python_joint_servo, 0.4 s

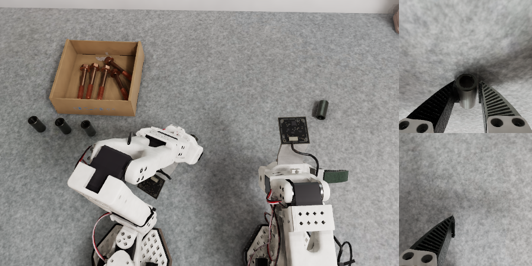R joints -7 -102 91 73 -89, 119 -118 45, 48 3 -88, 2 -100 -2, 111. L joints 17 -3 60 9 85, 181 43 13, 37 -17 -92, 52 85 5, 19. Camera -64 5 566, 44 2 -90, 1 -100 -2
right.servo_j([-0.115, -1.777, 1.590, 1.276, -1.561])
right.gripper.move(0.111)
left.servo_j([0.300, -0.048, 1.044, 0.154, 1.475])
left.gripper.move(0.019)

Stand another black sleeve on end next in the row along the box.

left.servo_j([0.286, -0.040, 1.034, 0.156, 1.471])
left.gripper.move(0.007)
